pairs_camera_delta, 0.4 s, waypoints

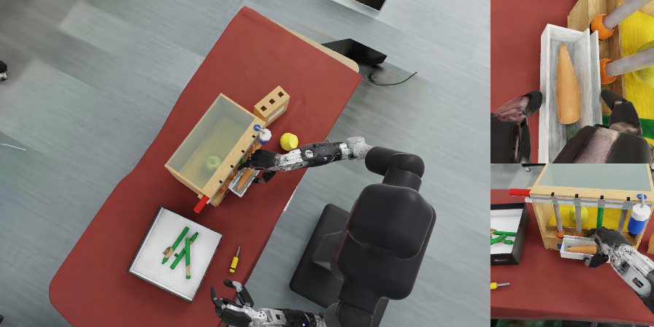R 8 39 1363, -61 35 71, -72 -61 -31, 63, tips 20 -4 141, 23 82 146, 4 36 87, -12 31 84, -31 30 83. L -75 365 1111, -55 -73 40, -78 30 -54, 36, tips 14 15 141, 13 74 147, 15 37 84, 30 31 80, 47 27 75. Camera 1409, 0 -23 -97

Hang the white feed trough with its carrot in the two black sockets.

R: position x=+0 y=+2 z=+6 rotation rx=-1.1 ry=+1.6 rz=-0.3 grip=-47 thumb thumb_x=+0 thumb_y=-1 thumb_z=+0 index index_x=+0 index_y=+0 index_z=+0 | L: position x=+0 y=+0 z=+0 rotation rx=-0.2 ry=-0.5 rz=+0.5 grip=+7 thumb thumb_x=+0 thumb_y=+2 thumb_z=+0 index index_x=+0 index_y=-1 index_z=+0
